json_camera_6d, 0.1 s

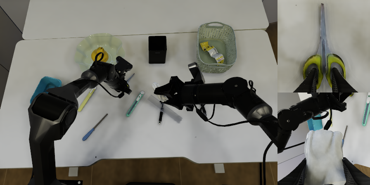R 72 8 712, -81 3 58, 47 61 63, 37. L -74 -26 974, 20 22 95, 77 57 -30, 16. Camera 887, -5 -41 -91
{"right": {"position": [0.072, 0.008, 0.712], "rotation": [0.339, -0.788, 0.514, 0.470, 0.615, 0.633], "gripper": 0.037}, "left": {"position": [-0.074, -0.026, 0.974], "rotation": [0.606, -0.794, 0.053, 0.769, 0.567, -0.296], "gripper": 0.016}}

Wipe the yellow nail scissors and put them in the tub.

{"right": {"position": [0.072, 0.008, 0.712], "rotation": [0.339, -0.788, 0.514, 0.471, 0.616, 0.632], "gripper": 0.000}, "left": {"position": [-0.076, -0.027, 0.941], "rotation": [0.605, -0.793, 0.071, 0.766, 0.555, -0.323], "gripper": 0.000}}
